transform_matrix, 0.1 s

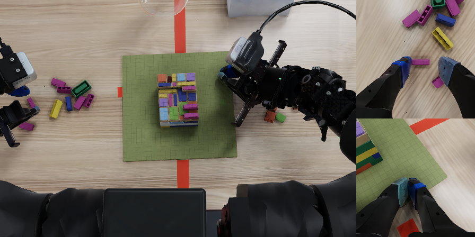R 316 -76 13, 42 67 -61, 85 -53 0, 0. L 271 252 28, 24 -45 -86, -88 -48 1, 33. Camera -15 -2 849, 29 1 -96, -3 -100 -1
right matrix: 0.328 0.848 0.417 0.316 0.518 -0.530 0.671 -0.076 0.790 -0.004 -0.613 0.013; gripper: 0.000
left matrix: 0.419 -0.875 0.241 0.271 -0.751 -0.484 -0.449 0.252 0.510 0.007 -0.860 0.028; gripper: 0.033

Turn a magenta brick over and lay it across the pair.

right matrix: 0.323 0.848 0.421 0.318 0.514 -0.531 0.674 -0.076 0.795 -0.001 -0.607 0.014
left matrix: 0.424 -0.871 0.248 0.272 -0.752 -0.491 -0.439 0.256 0.504 0.000 -0.864 0.020; gripper: 0.034
